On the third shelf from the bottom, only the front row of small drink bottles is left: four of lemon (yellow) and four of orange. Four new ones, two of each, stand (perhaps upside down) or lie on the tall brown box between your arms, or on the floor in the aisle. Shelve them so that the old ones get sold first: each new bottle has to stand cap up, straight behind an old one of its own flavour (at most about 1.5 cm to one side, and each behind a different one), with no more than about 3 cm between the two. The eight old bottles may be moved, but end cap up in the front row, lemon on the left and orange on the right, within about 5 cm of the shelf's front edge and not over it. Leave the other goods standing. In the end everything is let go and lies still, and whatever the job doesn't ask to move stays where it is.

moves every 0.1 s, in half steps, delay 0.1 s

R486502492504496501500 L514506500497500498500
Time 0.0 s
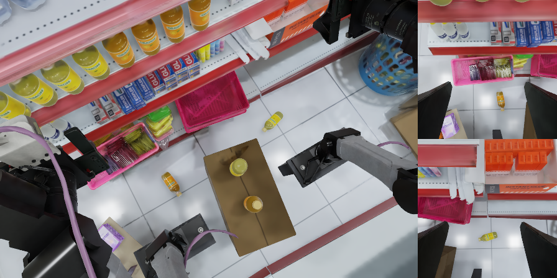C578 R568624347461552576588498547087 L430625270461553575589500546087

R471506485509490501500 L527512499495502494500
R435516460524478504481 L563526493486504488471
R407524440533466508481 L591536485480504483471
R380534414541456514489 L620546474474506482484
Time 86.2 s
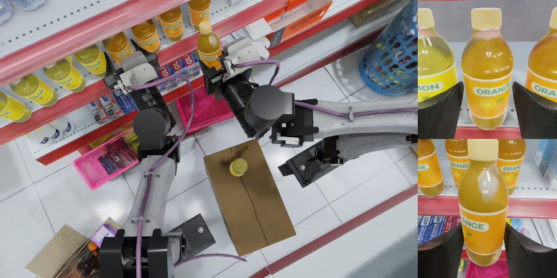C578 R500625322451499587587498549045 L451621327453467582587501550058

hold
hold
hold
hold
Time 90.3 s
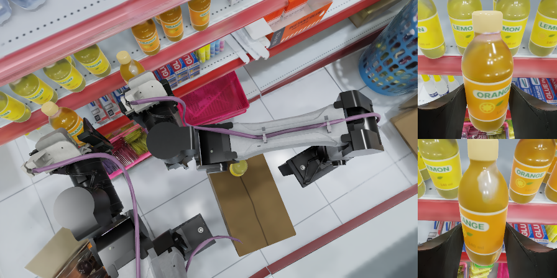C578 R462626307451501587587498549045 L431624284450500587587499550045

hold
R495502514497500498490
R491504528495500497490
R476498552492500497490
R466490574493500500490
R464476582495500504490
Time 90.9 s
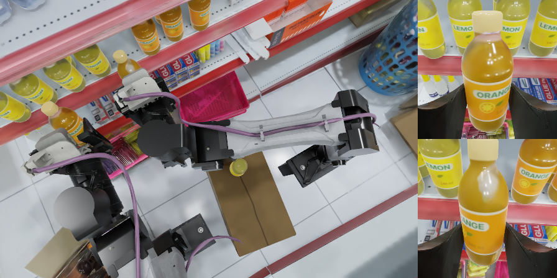C578 R459626311451505587587496549045 L431624284450500587587499550045

R466466576499498504490
R469470559510496510490
R473480549521494512490
R482498543533496506490
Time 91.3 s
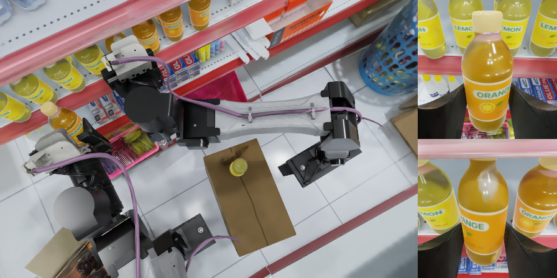C578 R453620320452497588588506548045 L430624284450500587587499550045

R491508540542498500490
R496510541547500496490
R495514543549502493490
R491522538537500485490
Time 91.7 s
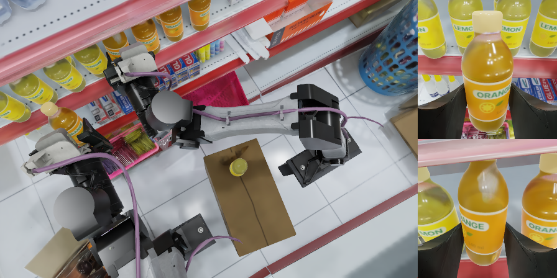C578 R452620325457474586587512548045 L430624284450500587587499550045

R487528532526498477490
R490522522518496478490
R492514514513494485490
R494512513511494488490
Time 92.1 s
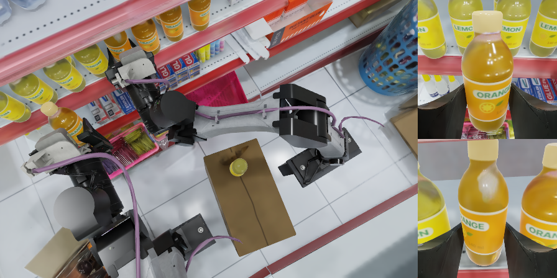C578 R451622327456470585588504547045 L430624284450500587587499550045

R494512513508496489490
R495514514508496489490
R495514514508496489490
R496514512507496490490
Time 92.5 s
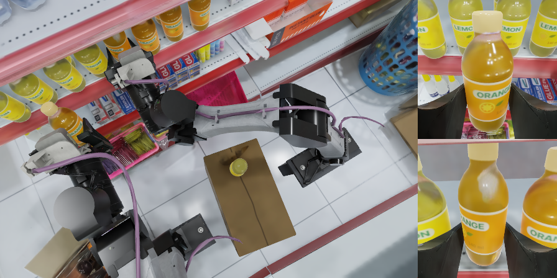C578 R451623328455469584588502548045 L430624284450500587587499550045

R497508505505498493490
R497504500
R500502497
hold
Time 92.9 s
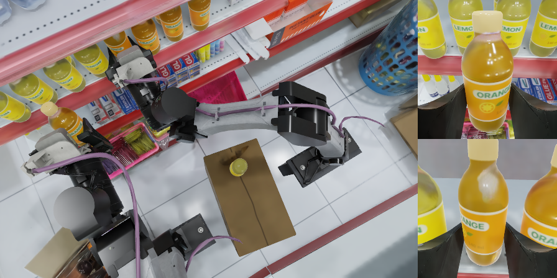C578 R450624329453468582587498549045 L430624284450500587587499550045

hold
hold
hold
R501500498499500502514
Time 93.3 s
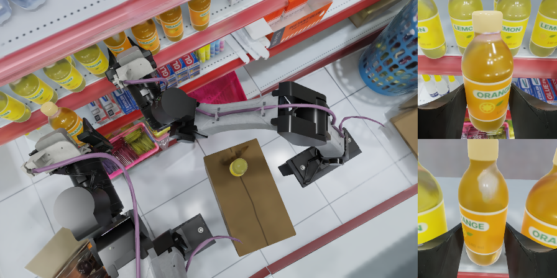C578 R450624329453468582587498549045 L430624284450500587587499550045

R500500500500500500508
R500500500500500500506
hold
R502504501
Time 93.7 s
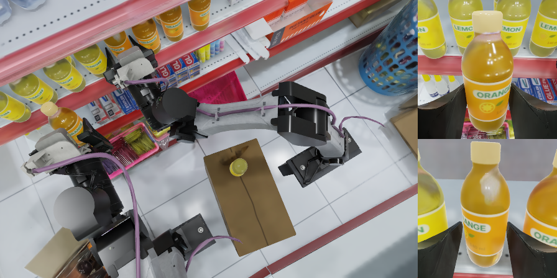C578 R450623329452467582587498550053 L430624284450500587587499550045

R502504501
R502504501
R507502490
R512500479497502498500
R523498460
R535488439496502499500
R535474436
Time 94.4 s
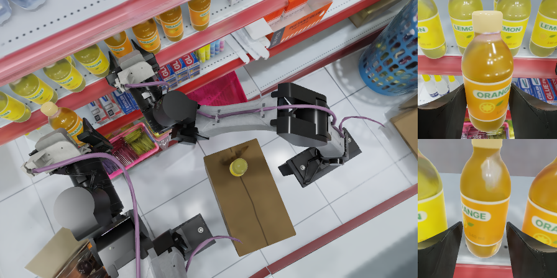C578 R452627326452470582587495549053 L430624284450500587587499550045

R533464450497502505500
R527470475497502505500
R521480490497504505500
R510484502499502504473
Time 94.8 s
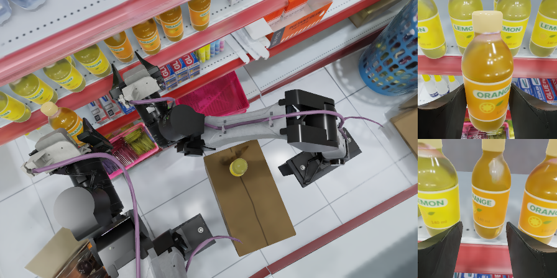C578 R454624320452471583587496549047 L430624284450500587587499550045

R501484513499502504473
R492484526499500504485
R483484535
R477482547499500509500
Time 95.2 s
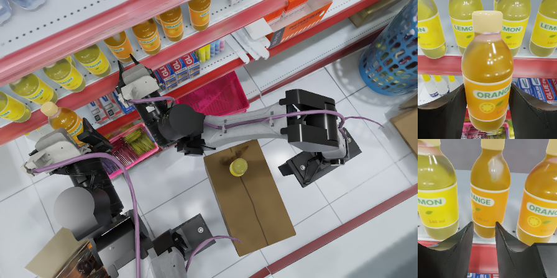C578 R454624322452472583587495549026 L430624284450500587587499550045

R470486550499498509500
R469496544500498507500
R472500537500496507500
R478500521499496504500
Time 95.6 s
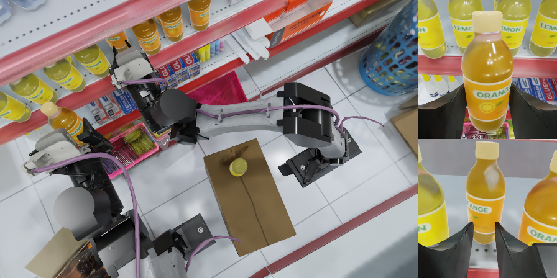C578 R451623329453471584588497548026 L430624284450500587587499550045

R484500513
R488500506
R488498506
R488500506
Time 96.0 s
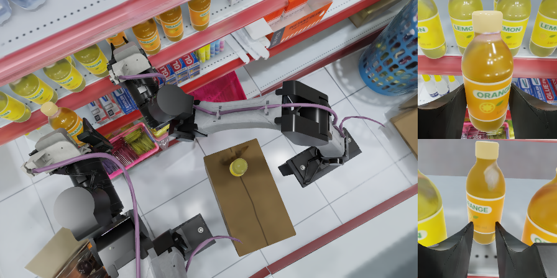C578 R450623330453471583588496548026 L430624284450500587587499550045

R488500506
R492500504
R495500504
hold
